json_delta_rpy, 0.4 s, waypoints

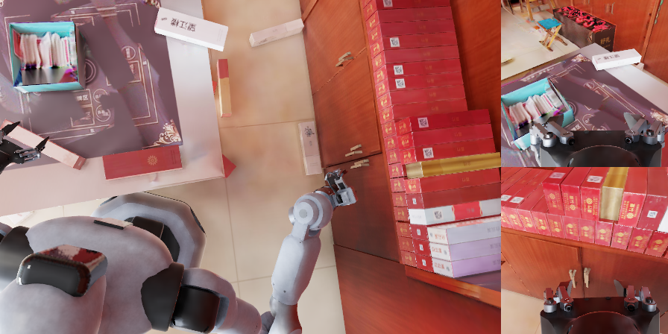R 380 -611 397, 44 -57 -70, -79 -61 0, 65. L 288 341 361, 77 -18 -61, -23 -97 1, 90. Camera 193 -145 1573, 13 -12 -98, 24 -96 15

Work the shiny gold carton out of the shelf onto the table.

{"right": {"position": {"x": 46.4, "y": -66.1, "z": 43.2}, "rotation": {"roll": 0.6, "pitch": 0.4, "yaw": -15.9}}}
